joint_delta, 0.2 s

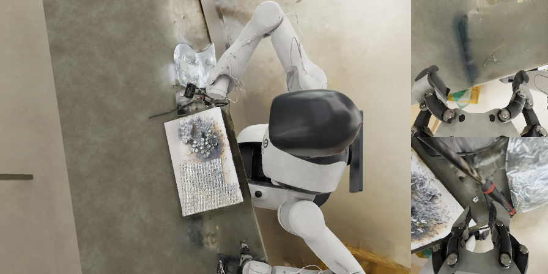R joints 30 -35 -43 -118 43 57 26, 381 -251 78, 24 -5 -97, -12 -99 3, 33. L joints 160 -51 -156 -133 17 -8 -74, 143 482 106, 17 -1 -98, -4 -100 0, 120. Camera 326 157 1356, 3 -16 -99, -99 -12 -1

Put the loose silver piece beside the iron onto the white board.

R550449442522701502376499
